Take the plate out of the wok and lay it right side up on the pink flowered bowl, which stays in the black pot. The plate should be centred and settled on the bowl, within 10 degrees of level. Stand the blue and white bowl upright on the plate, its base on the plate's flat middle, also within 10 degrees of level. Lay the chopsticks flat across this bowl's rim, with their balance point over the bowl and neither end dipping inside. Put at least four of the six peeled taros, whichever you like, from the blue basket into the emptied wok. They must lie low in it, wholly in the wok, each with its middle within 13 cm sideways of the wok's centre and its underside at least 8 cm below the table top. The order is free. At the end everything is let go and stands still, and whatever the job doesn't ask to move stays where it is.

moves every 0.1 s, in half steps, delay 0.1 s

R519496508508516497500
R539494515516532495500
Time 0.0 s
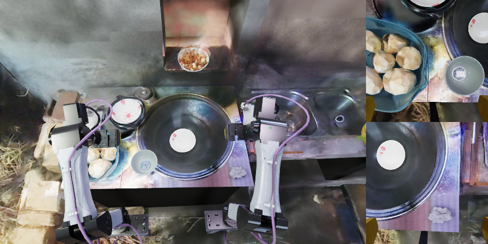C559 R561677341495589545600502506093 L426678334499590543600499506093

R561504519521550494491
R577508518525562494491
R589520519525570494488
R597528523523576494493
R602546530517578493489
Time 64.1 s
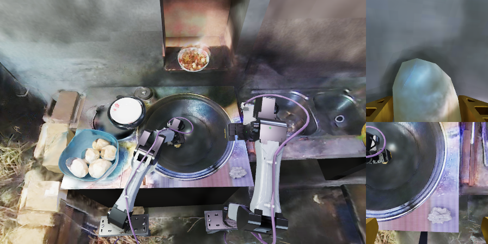C559 R561677341496589545600502505093 L494795389511595529598484513054

L500496502
L500496502
L500496502
L500496502
L500496502
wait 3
L500496502500500500518
L500496502500500500518
L500496502500500500516
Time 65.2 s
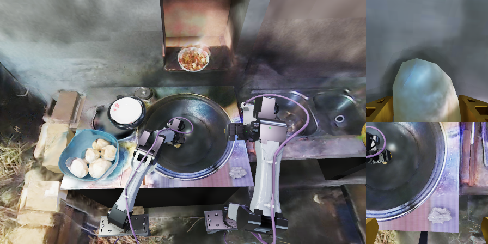C559 R561677341496589545600502505093 L494795389512595529598484513062

hold
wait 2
L496452496502500500500
L495408492504500498500
L486376471500500500500
L482350467500500500500
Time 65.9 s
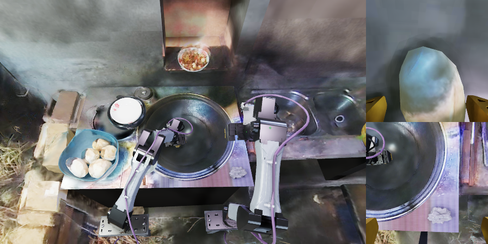C559 R561677341496589545600502505093 L493792386511595528598485513071

L477344460
L470358448496502504500
L465360435494502506500
L459354429492502505500
L453340426494498506500
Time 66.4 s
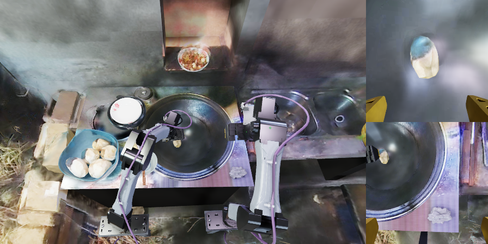C559 R561677341496589545600502505093 L490763381512594531598484511071

L449330430498494504500
L431332431498480504500
L413338429496470506500
L389348429494454506500
L373352430493444508500
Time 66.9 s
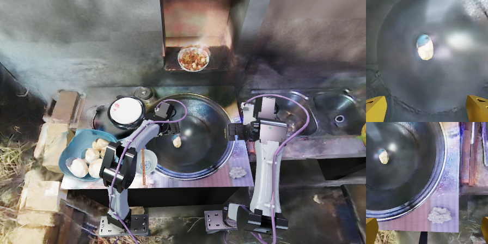C559 R561677341496589545600502505093 L483729372513592537597481515071

L361366431494432506505
L353376433496426504506
L349406430492420503506
L349428430488418503500
L355452435486418503500
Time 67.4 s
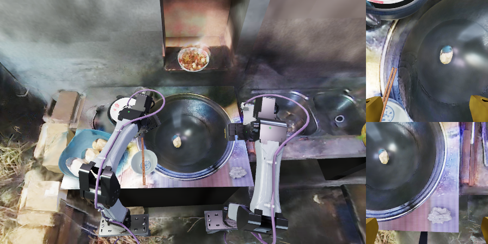C559 R561677341496589545600502505093 L459706364498592539584481550078

L361464435484418503500
L364482438482418503505
L366492440480420504505
L368504442476420504505
L370512442474420504500
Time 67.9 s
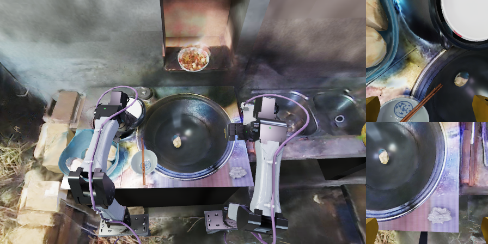C559 R561677341496589545600502505093 L433702357483595527551485585083

L374518444472422502500
L378516443472424502500
L390510441474430502500
L402508442474436502500
L416514439470444500506
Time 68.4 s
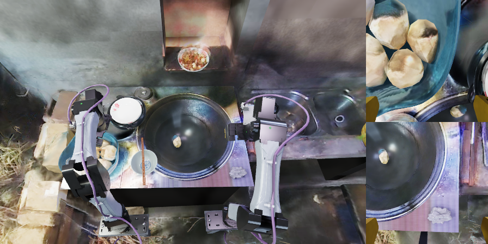C559 R561677341496589545600502505093 L409705352477597507508494599085

L422518440468448500506
L423530452468454498500
L425536464472460498500
L442542472472470498500
L460544469470478496500
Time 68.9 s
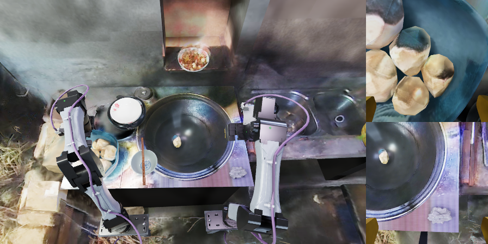C559 R561677341496589545600502505093 L393710350480598492481504598091

L491536463473488492500
L509528459475494488500
L511512457479494490500
L511510459481494491500
L511510459481494491500
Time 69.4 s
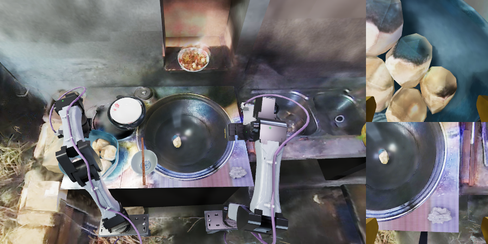C559 R561677341496589545600502505093 L390716350483598486477510597091

L511510459481494491500
L509510459481494492500
L509510461481494492500
L509510461481496492500
L509510461481494492500
L509510461481494492500
L509510461481494492500
L509510461481494492500
L509510461481494492500
L509508463483496493500
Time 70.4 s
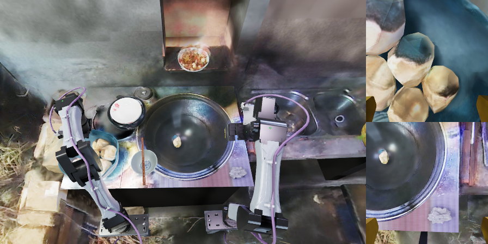C559 R561677341496589545600502505093 L391716349484598485477511597091

L506506470486496495500
L506504478490498497500
L505502486492498497500
L505502488494498500500
L503502490
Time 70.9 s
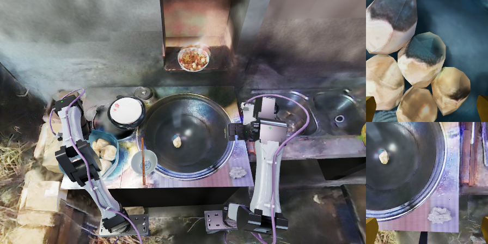C559 R561677341496589545600502505093 L391717346487597480476517596091

L503500490
L503500490
L503500490
L503500492
L503500492
L503500492
L503498492
L503498492
L503498492
L503498492
L494506498504500504500
L486514503512500507500
L482524501513500509500
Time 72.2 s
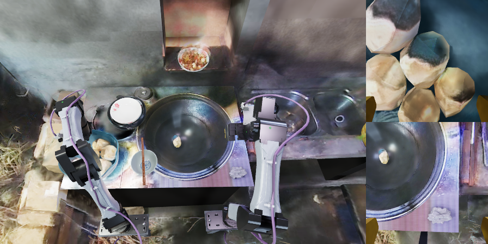C559 R561677341496589545600502505093 L392719345488597477476519595091

L475518508519500511500
L475514510521502514500
L475514512519502513500
L477516512517504513500
L475516512517504511500
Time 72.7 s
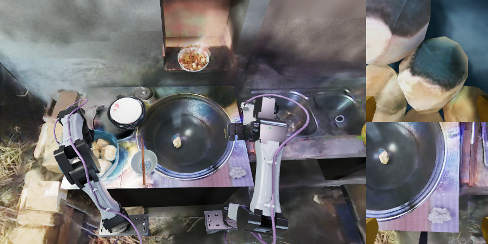C559 R561677341496589545600502505093 L391730341489596476474521594091

L475514512515506511493
L475510514515506511493
L483512511511506509489
L488516503508506507493
L496518502504506502500
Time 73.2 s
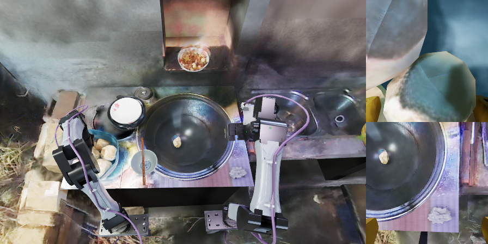C559 R561677341496589545600502505093 L388737340488597478473518594080

L502524498498506498500
L504522498
L504520498
L504520498
L504520498
L506520498
L504520498
L506518498498502496460
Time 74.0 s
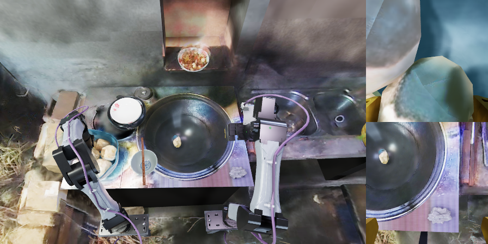C559 R561677341496589545600502505093 L387737340486597478474517595078

L506518498498502496460
L506518498498502496460
L506518498498502496460
L506518498498502496460
L506518498
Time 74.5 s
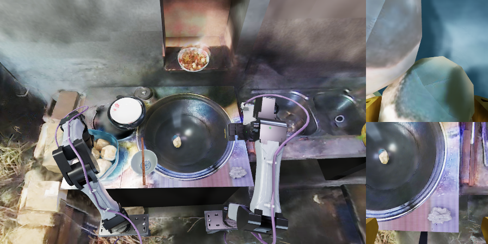C559 R561677341496589545600502505093 L387737340486597478474518595076

L506518498
L511482493496502496490
L517446487496502494490
L519422493502504494490
L518400497506506496490
L520390502514510497490
L522384504518512499490
L525378510530518502490
